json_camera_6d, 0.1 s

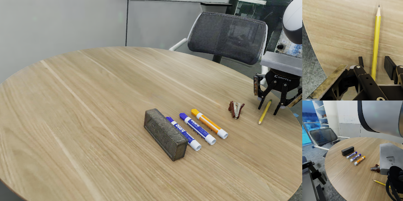R 350 23 620, -10 85 52, -80 -38 46, 40. Camera 323, 11 -85 -52
{"arm": {"position": [0.350, 0.023, 0.620], "rotation": [-0.586, 0.366, -0.723, -0.804, -0.377, 0.460], "gripper": 0.040}}

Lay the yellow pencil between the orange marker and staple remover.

{"arm": {"position": [0.349, 0.026, 0.627], "rotation": [-0.591, 0.365, -0.720, -0.800, -0.382, 0.463], "gripper": 0.040}}
